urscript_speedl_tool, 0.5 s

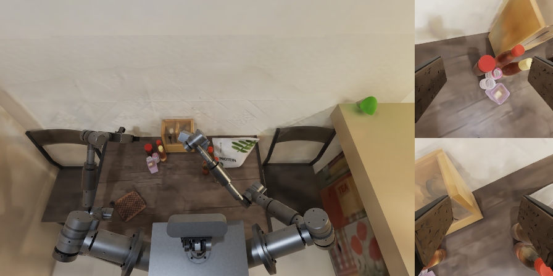R -36 1138 734, 12 75 65, 92 16 -36, 60. L -399 1132 723, 38 79 47, 92 -27 -29, 78. Camera 1397, 1 84 54, 100 -1 0

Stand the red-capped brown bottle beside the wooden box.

speedl(in_tool([-0.063, 0.121, -0.049, -0.60, -0.04, 0.32]), a=5) # right
rq_move(79) # right
speedl(in_tool([-0.121, -0.125, -0.104, 0.63, 0.14, -0.01]), a=5) # left
rq_move(1) # left
